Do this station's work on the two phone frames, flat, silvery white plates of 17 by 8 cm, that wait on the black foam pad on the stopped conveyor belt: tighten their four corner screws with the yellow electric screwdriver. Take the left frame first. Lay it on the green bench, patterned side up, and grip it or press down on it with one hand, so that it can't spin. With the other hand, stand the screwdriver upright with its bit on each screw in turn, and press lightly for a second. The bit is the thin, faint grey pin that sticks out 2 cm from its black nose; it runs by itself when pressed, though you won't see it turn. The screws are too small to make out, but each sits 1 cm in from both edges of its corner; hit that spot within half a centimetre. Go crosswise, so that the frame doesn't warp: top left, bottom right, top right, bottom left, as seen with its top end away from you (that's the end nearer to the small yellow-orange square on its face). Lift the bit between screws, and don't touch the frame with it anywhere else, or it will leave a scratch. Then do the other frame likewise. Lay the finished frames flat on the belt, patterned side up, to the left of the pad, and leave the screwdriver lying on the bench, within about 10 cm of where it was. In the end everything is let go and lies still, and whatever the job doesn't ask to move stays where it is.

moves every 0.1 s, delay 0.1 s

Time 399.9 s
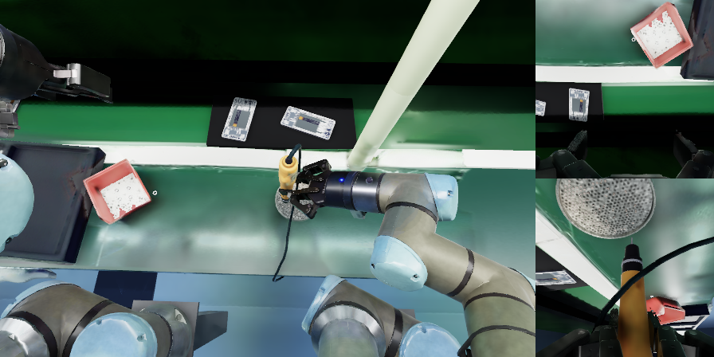C566 R510650315422555530463500407031 L428595332501591541400499504087

L549626530477505501500
L547633516476505502500
L538626500478504502500
L527603490481503502500
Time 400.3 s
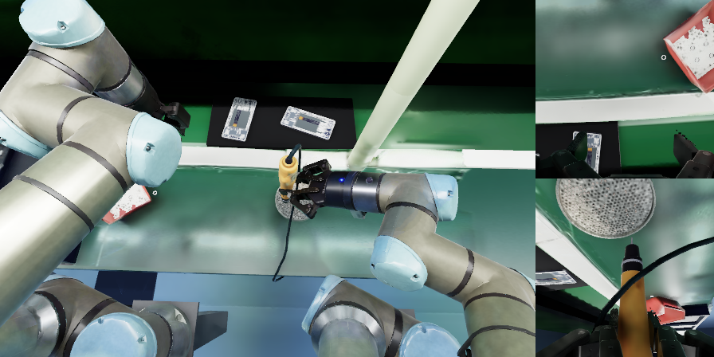C566 R510650315422555530463500407031 L445639341501599514401500510087

L516568488488502501500
L507530494494501500500
L502507498
hold
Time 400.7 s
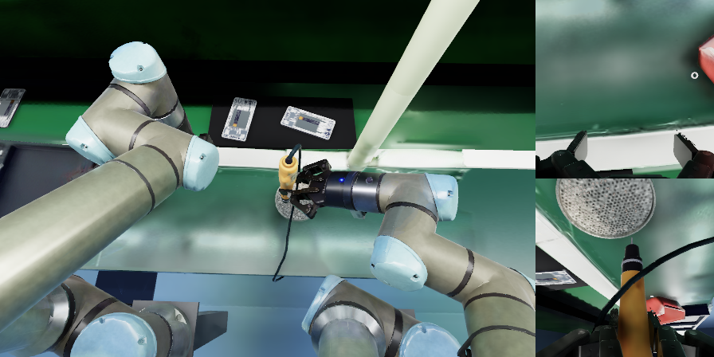C566 R510650315422555530463500407031 L450662338500600500401500513087

hold
hold
L503501507
L511503524500501500500
L523508548500502500500
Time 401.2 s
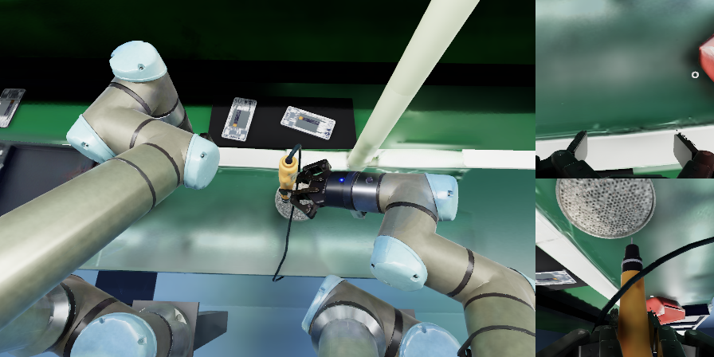C566 R510650315422555530463500407031 L451662339500600500401500513087

L534516569500503500500
L541527583500504500500
L544539587500504500500
L542548584500504500500
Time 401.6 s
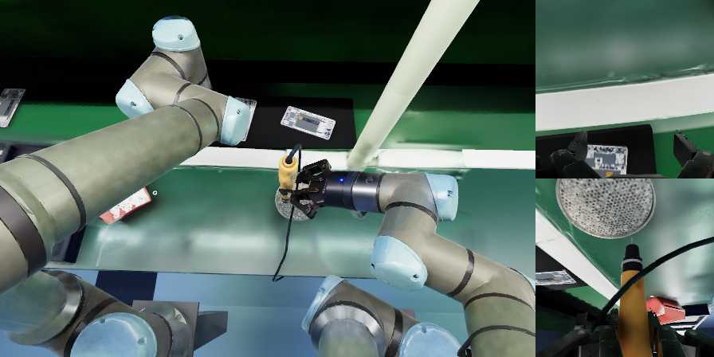C566 R510650315422555530463500407031 L463669364500600500401500517087

L537552573500504500500
L529547557500503500500
L519533535
L508515515
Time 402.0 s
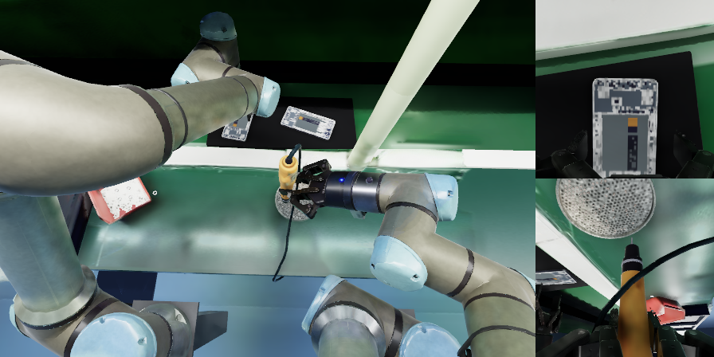C566 R510650315422555530463500407031 L476686389500600500402500521087

L502504504
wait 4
L500502500
L500504500
L500506500
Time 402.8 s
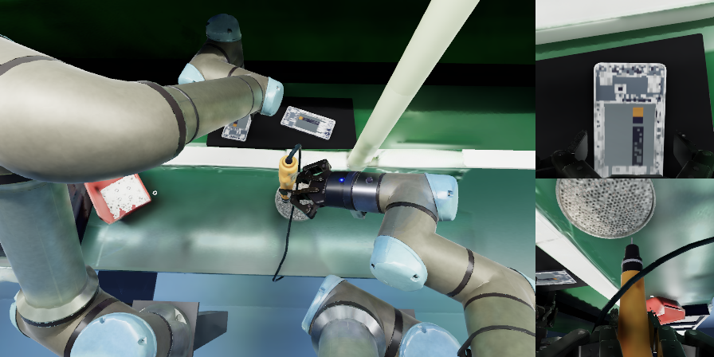C566 R510650315422555530463500407031 L477689392500600500402500521087

L500507499
L500506499
L500505499
L500504499
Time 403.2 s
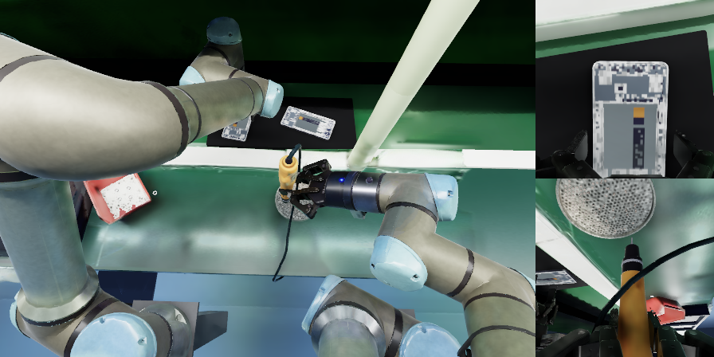C566 R510650315422555530463500407031 L477690392500600500402500521087

L500504499
L500504499
L500504499
L499504499
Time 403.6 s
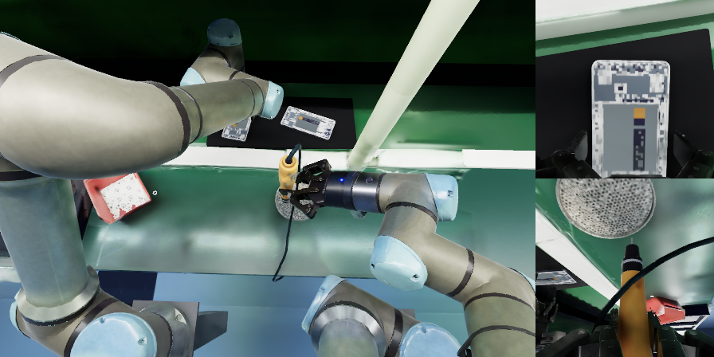C566 R510650315422555530463500407031 L477691392500600500402500521087

L499504499
L500504499
L500504499
L500504499
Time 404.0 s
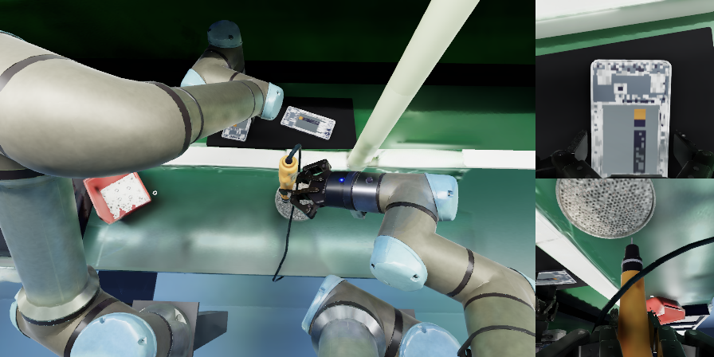C566 R510650315422555530463500407031 L477693392500600500402500521087

L499504499
L499504499
L500504499
L500503499
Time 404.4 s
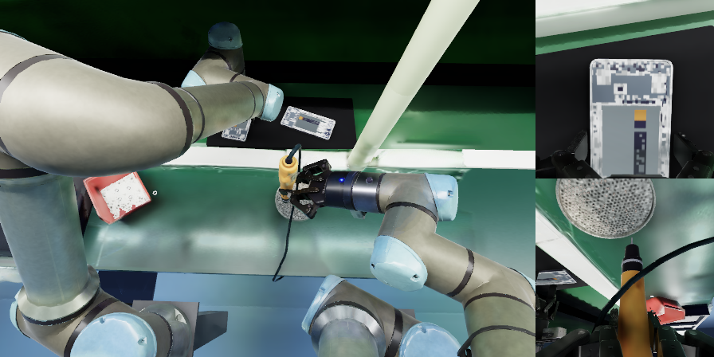C566 R510650315422555530463500407031 L477694392500600500402500521087

L500502499
L499501499
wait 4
L500500499500500500460
L500500500500500500460
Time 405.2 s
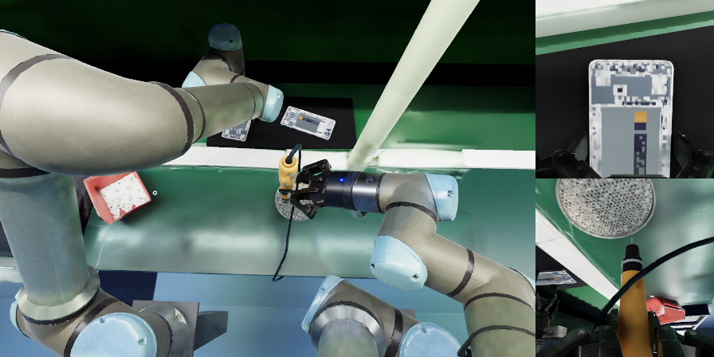C566 R510650315422555530463500407031 L477694392500600500402500521087

L500500500500500500460
L500499500500500500460
L500499500500500500460
L500499500500500500460
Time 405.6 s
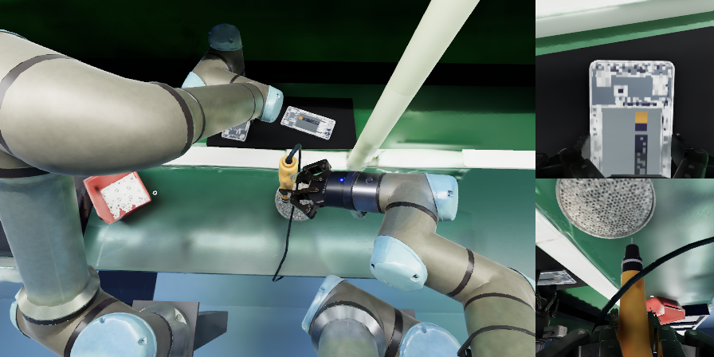C566 R510650315422555530463500407031 L477694391500600500402500521080

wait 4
L497484499500498500490
L494469498500496500490
L485463495501489500490
L478470492501483500490
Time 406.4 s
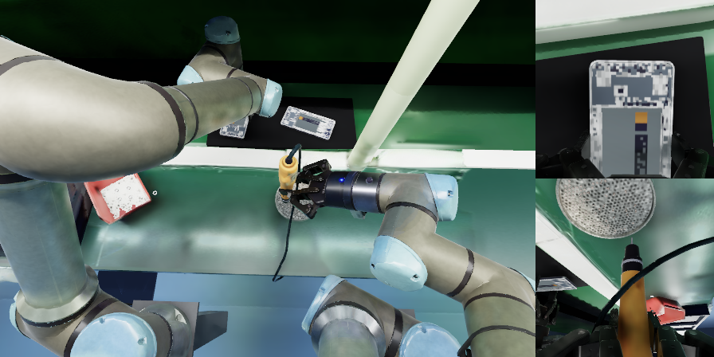C566 R510650315422555530463500407031 L475688391500600500402500517080

L470476488500479500490
L468477487499479500490
L467477487499479500490
L468478487500479500490
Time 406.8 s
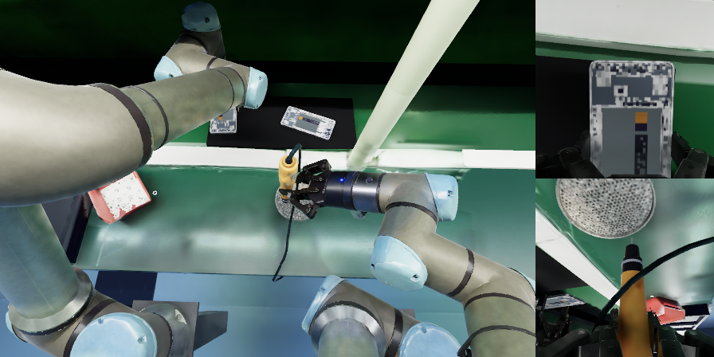C566 R510650315422555530463500407031 L465678387500600500400500493080

L470480488500481500490
L473482489500483500490
L483489493500490501490
L493496497500496501490
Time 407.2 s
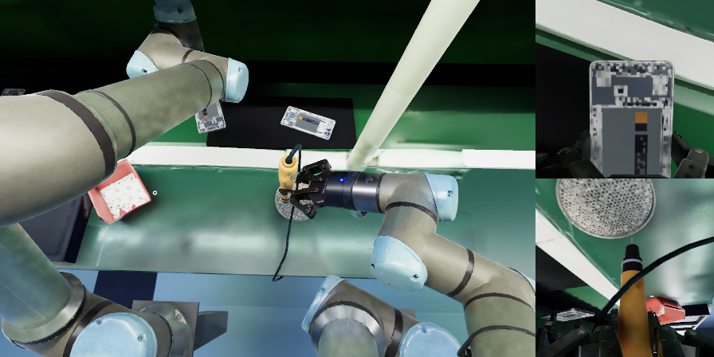C566 R510650315422555530463500407031 L455670383500600500405500470080

hold
hold
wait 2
L503502495
L510505482
